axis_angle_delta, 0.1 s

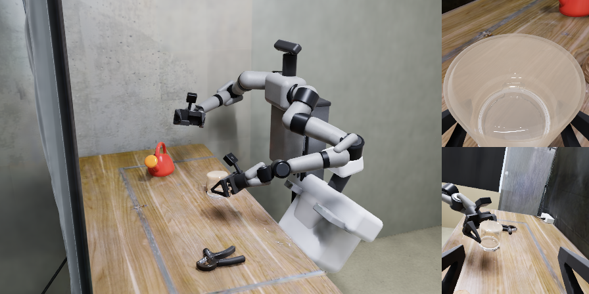R 403 -72 290, 16 98 7, 97 -17 18, 89. L 394 239 120, 59 -69 -42, -78 -63 -6, 79. Camera 942 1686 845, -34 -88 -34, -93 36 0

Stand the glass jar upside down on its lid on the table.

right position: 0.2 -0.1 0.0; rotation: -0.61 0.17 -0.77 0.3; gripper: 9.0
left position: -0.3 1.6 -2.1; rotation: -0.77 -0.13 0.62 6.5; gripper: 3.9
